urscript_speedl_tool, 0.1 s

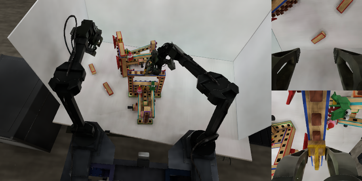R 67 757 565, -47 88 1, -3 -1 -100, 31. L -225 699 673, -6 97 22, -33 19 -92, 61. Camera 996, 1 87 50, 100 -1 0

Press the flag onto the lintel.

speedl(in_tool([0.000, 0.000, 0.000, 0.00, 0.00, 0.00]), a=5) # right
rq_move(255) # right
speedl(in_tool([-0.032, -0.008, 0.060, -0.07, 0.01, 0.21]), a=5) # left
rq_move(26) # left
